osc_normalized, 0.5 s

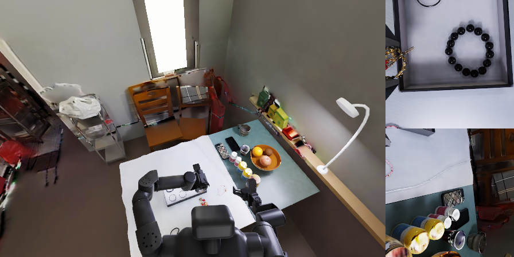R 366 -246 209, 81 15 -57, 17 -99 -3, 107. L 388 14 84, 0 0 -100, 26 -97 1, 42. Camera -74 52 1316, 64 1 -77, -2 -100 -2

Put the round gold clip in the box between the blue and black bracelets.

[0.000, 0.000, 0.000, 0.000, 0.000, 0.000, -1.00, 0.336, 0.637, -0.070, -0.009, 0.007, -0.149, 1.00]
